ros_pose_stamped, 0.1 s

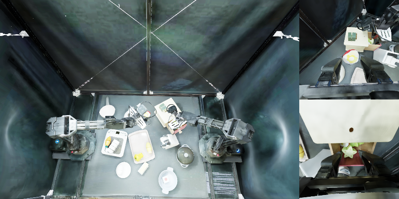R 139 -211 73, 3 3 -100, 52 -85 -1, 53. L 179 8 198, 52 -60 -61, -76 -65 -2, 48. Camera -219 -10 1237, 44 0 -90, 2 -100 1
right_pose: {position: {x: 0.1394, y: -0.2110, z: 0.0733}, orientation: {x: -0.962, y: -0.271, z: -0.019, w: 0.011}}
right_gripper: {position: 0.0526}
left_pose: {position: {x: 0.1786, y: 0.0082, z: 0.1981}, orientation: {x: 0.813, y: -0.380, z: 0.404, w: 0.178}}
left_gripper: {position: 0.0480}

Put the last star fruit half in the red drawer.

right_pose: {position: {x: 0.1395, y: -0.2109, z: 0.0733}, orientation: {x: -0.962, y: -0.271, z: -0.019, w: 0.011}}
right_gripper: {position: 0.0531}
left_pose: {position: {x: 0.1786, y: 0.0083, z: 0.1980}, orientation: {x: 0.813, y: -0.380, z: 0.404, w: 0.179}}
left_gripper: {position: 0.0048}
